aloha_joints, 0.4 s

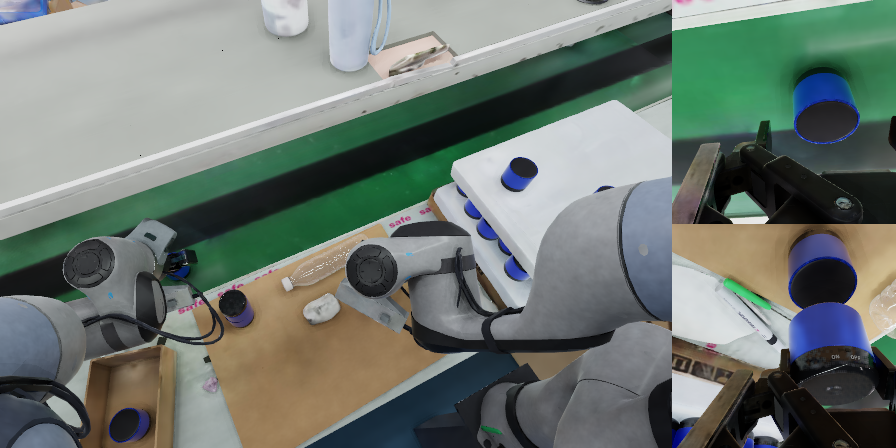R joints 23 -12 1 -159 -53 141 123, 381 -219 123, 29 -40 -87, 82 58 0, 60. L joints 1 22 -5 -134 6 179 -3, 611 247 70, 39 -5 -92, 11 99 -1, 88. Camera 138 40 852, 45 -22 -87, -43 -90 0
[0.014, 0.376, -0.088, -2.340, 0.098, 3.131, -0.048, 1.00, 0.407, -0.206, 0.017, -2.779, -0.920, 2.467, 2.145, 0.68]

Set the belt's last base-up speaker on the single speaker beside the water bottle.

[-0.048, 0.421, -0.026, -2.301, 0.106, 3.151, -0.080, 1.00, 0.417, -0.182, 0.042, -2.777, -0.918, 2.465, 2.193, 0.22]
